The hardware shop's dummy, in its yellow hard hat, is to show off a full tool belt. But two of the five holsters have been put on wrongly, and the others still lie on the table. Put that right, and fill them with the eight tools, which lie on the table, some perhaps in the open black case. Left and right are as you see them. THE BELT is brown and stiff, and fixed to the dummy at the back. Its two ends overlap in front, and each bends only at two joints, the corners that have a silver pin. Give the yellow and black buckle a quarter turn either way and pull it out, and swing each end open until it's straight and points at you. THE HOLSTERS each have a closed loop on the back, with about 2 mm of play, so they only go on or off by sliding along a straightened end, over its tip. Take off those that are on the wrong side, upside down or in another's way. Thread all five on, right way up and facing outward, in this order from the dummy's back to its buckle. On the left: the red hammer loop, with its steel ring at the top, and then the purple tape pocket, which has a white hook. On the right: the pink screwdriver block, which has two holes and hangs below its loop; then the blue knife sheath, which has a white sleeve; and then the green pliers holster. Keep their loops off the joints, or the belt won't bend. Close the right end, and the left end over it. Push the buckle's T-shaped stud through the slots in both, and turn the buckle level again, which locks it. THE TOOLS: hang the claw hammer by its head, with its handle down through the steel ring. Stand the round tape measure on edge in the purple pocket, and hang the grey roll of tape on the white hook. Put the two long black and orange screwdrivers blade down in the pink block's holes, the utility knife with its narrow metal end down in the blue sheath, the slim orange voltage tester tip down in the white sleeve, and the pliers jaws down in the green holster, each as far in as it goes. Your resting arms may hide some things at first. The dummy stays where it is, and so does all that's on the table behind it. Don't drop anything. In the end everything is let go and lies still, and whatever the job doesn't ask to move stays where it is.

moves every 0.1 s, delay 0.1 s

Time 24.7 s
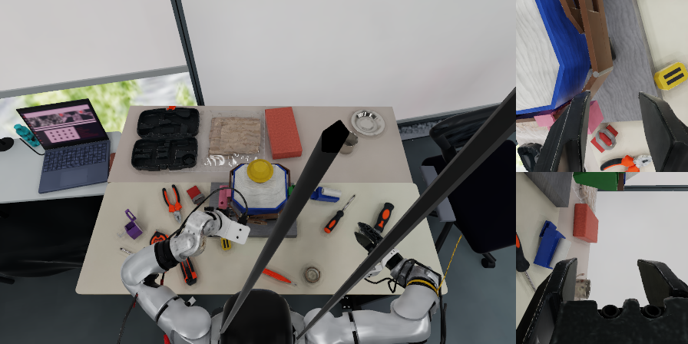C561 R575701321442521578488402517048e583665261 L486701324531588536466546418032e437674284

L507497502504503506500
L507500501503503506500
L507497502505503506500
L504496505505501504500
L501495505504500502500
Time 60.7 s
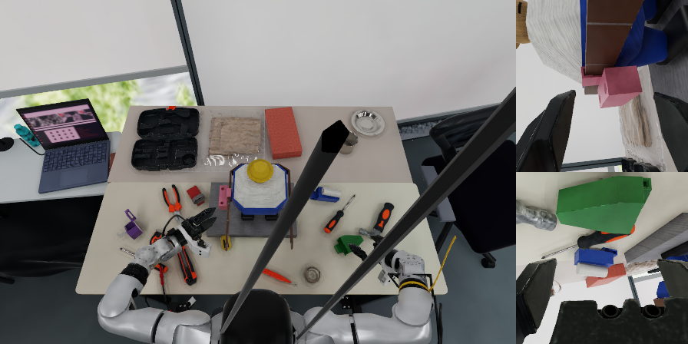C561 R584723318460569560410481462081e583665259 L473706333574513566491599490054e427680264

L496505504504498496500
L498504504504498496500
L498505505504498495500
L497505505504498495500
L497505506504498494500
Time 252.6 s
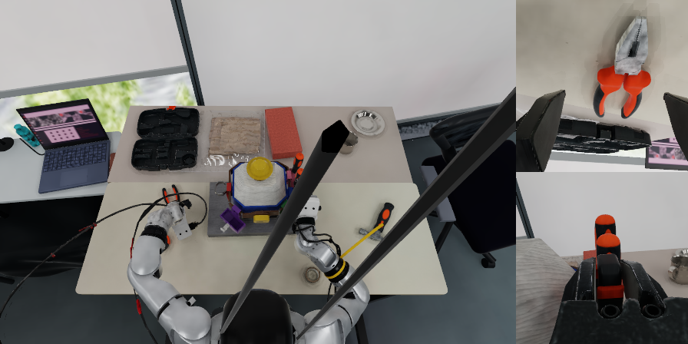C561 R535686351495497600600507505019e568703277 L434736348480587546410502457068e440677286

L488517506
L490512502
L491506499
L494503497
L498503498
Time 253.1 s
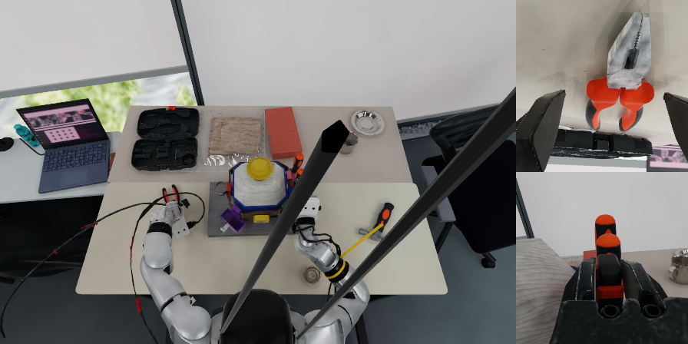C561 R535686351495497600600507505019e568703277 L431741351480586546409501458068e444681290

L499503498
L498502498499500501460
L499501499499500500460
L499501499499500500460
L500500500500500500460
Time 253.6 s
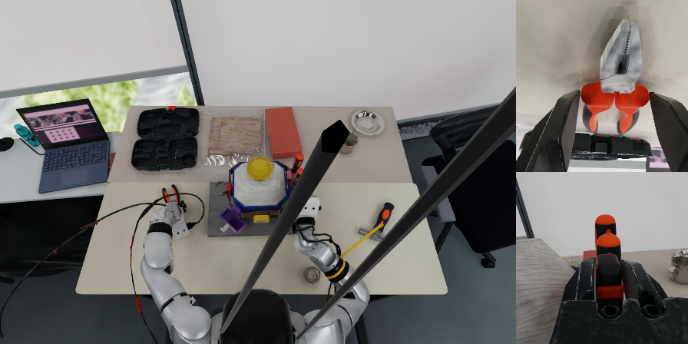C561 R535686351495497600600507505019e568703277 L431741350479587545409500458047e445681290

L500500500500500500460
L501501500500500500460
L500488500
L500476500
L503479501
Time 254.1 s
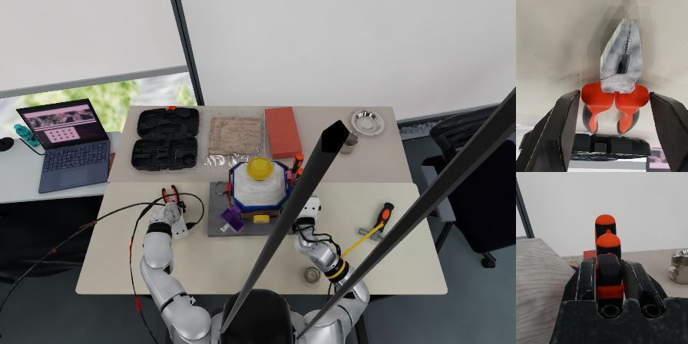C561 R535686351495497600600507505019e568703277 L430740349478587544409499458047e444680290

L505487504
L504494503
L502494504
L502494504
L502494505
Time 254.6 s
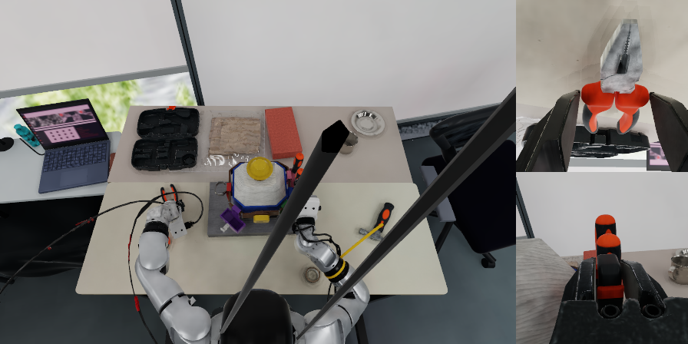C561 R535686351495497600600507505019e568703277 L430737349478587543409498459047e443678289

L502495504
L500496503
L500498502
hold
hold
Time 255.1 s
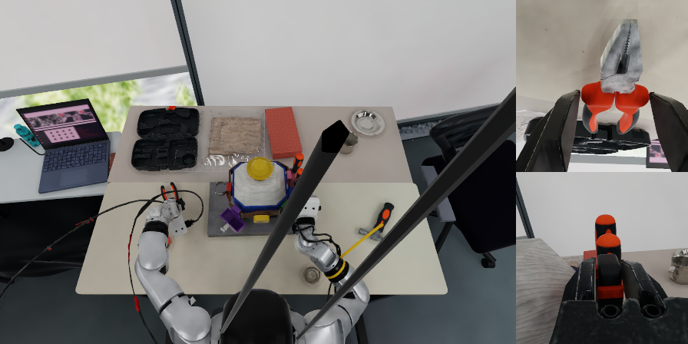C561 R535686351495497600600507505019e568703277 L431736350479587545409500458047e442677289

hold
hold
R500500500499500500520 L510492491502507497490
R501500500500500500520 L519484481505514493490
R501499500500501501515 L521488485504513494490
R504497485 L529491487504514492490
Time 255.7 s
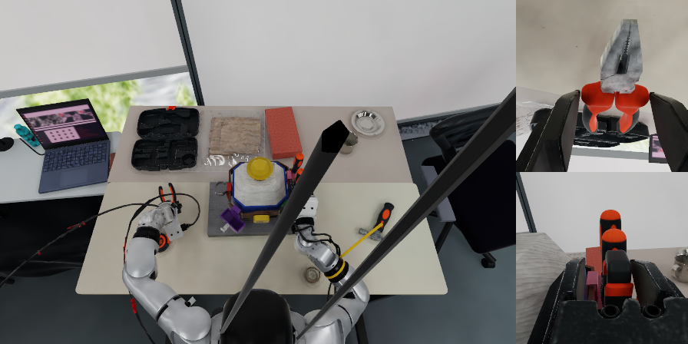C561 R533687351493498600600506507036e568703277 L431732346484586549407503464047e437674283

R504499470501501501500 L527490488505514492490
R502498464 L520487484505513492490
R496492469500492497540 L526485483506516491490
R493491475498485494540 L528482480507518489490
R490494480495480492526 L529480478508519488490
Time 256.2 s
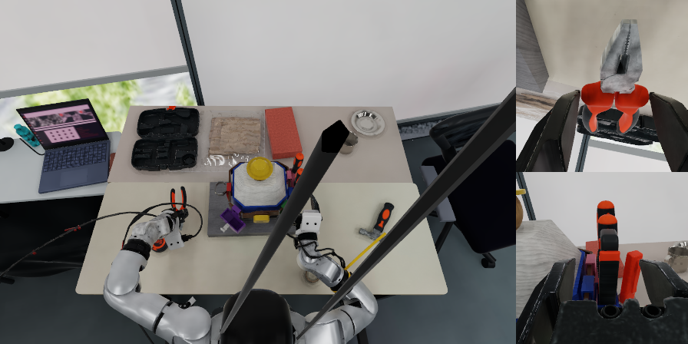C561 R535688340490500600599504510061e573703270 L440726339505583556403517483047e431670274

R488495483494479493506 L532480479508519487490
R488495484493478494500 L532479480509519487490
R489496484492478494500 L531480479509519486490
R489495484492479495500 L530481479510519486490
R489495484492479496500 L530481479510518486490
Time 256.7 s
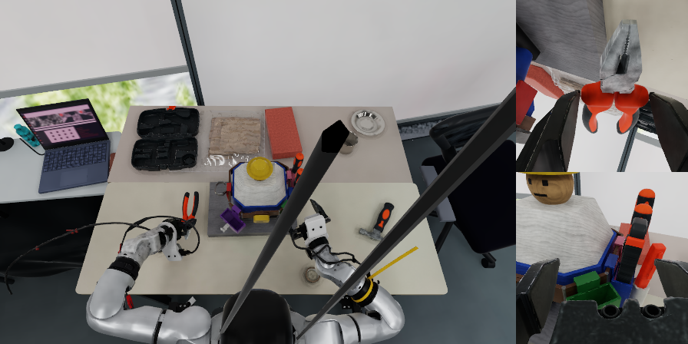C561 R531688332461515591591495541077e582691262 L451718330535571561407536511047e427665263

R490496484491479497500 L530482480510518487490
R491496483491479497500 L530483479509519487490
R491495483491480498500 L529486478509519488490
R492495483490480499500 L529486478509518488490
R492495483489480500500 L530487478509519488490
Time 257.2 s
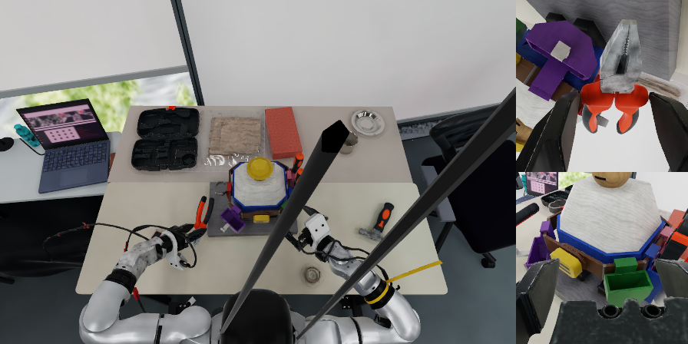C561 R526688324435529570573499569077e585681259 L463710322562553557422549540047e427662257

R492496482488481500500 L530488478509519488490
R491495482489481501500 L529490478508519489490
R490496482488481503500 L530491478508520489490
R491498482487481504500 L531492479508520489490
R491499481486481504500 L530493480508520490490
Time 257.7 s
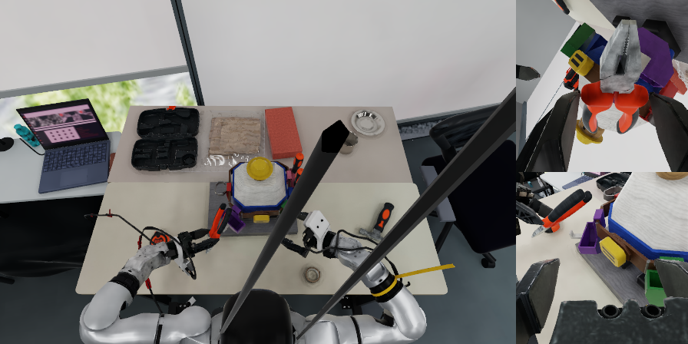C561 R521686315417538541548512587077e585675261 L475704314584533543445552565047e427663257

R492500481485482505500 L529494481507519489490
R492500481485482506500 L529494481507519489490
R492500481484482507500 L528495482507519488490
R492499482486483507500 L527495483507519488490
R497501490491490504500 L525496485507517489490
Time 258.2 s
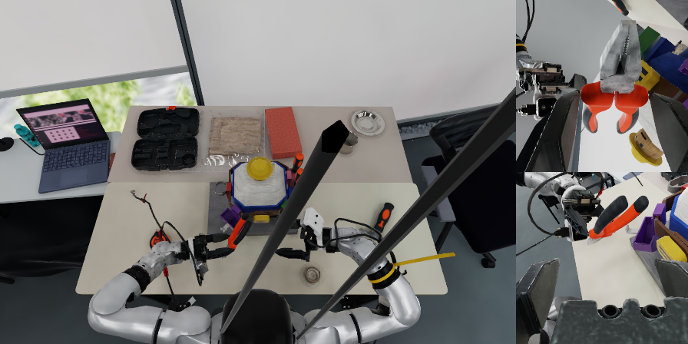C561 R516684306406535506518533593077e583675266 L489701308597514519476550583047e427669264

R500501496495496502500 L521497486506514490490
R502499501 L517497488505511492490e503519508
R501498502 L510498492503507495490e501514503
R501497502 L508497493503506496490
R501497502 L509495494503506495490
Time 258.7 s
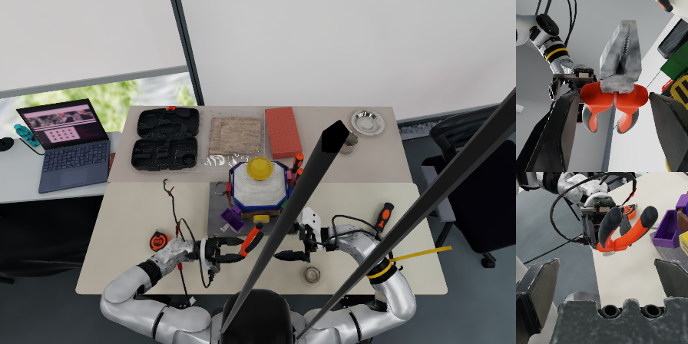C561 R515685304405533497510540591077e583676269 L497700304600502503496545589047e428676269

R501497502e499505502 L510497492502507495490
R501498501e499506502 L509497493502506495490
L508497493502505495490
L508496493503505495490
L507497493502505495490
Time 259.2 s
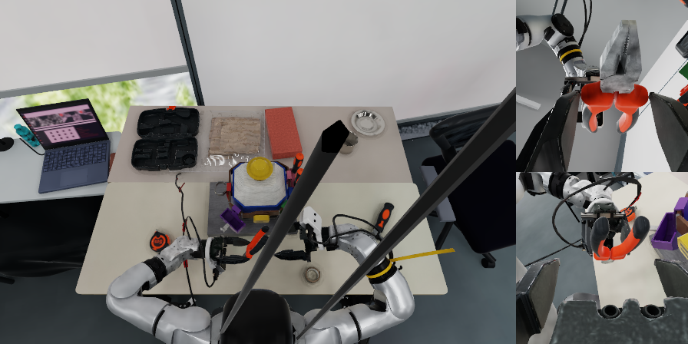C561 R515684304405532497510539591077e582678269 L500699302600497495505542591047e430679272

L505498494501504497490
L502498496500502498490
L501498497
L501498497
L501498497
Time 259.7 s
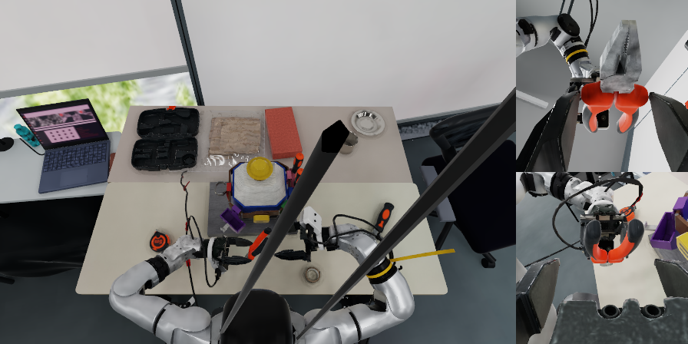C561 R515684304405532498511539591077e582678269 L502699301600495493509540591047e430680273

L501498496
L501499496
L501499497
hold
hold
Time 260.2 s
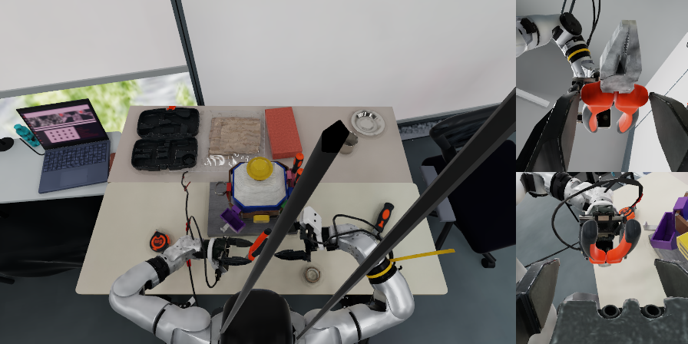C561 R515684304405532497511539591077e582678270 L502699301599494492510540591047e430680273

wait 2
R492503501
R486505501
R483506500
R486506499
R488504498
R491503499
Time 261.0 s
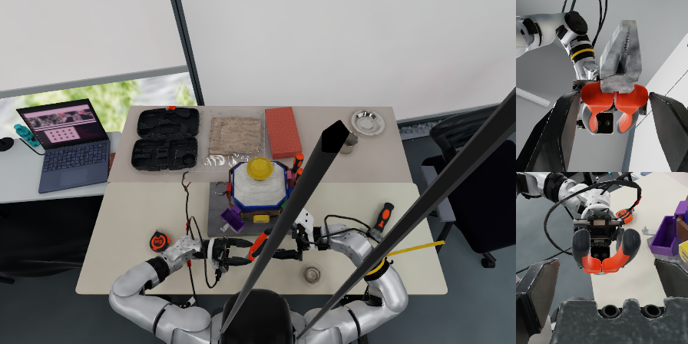C561 R510686305405533499512538592077e581680273 L502699300599494492510540591047e430681273

R491503498
R491503498
R491502497
R491502498
R494501498e496508506
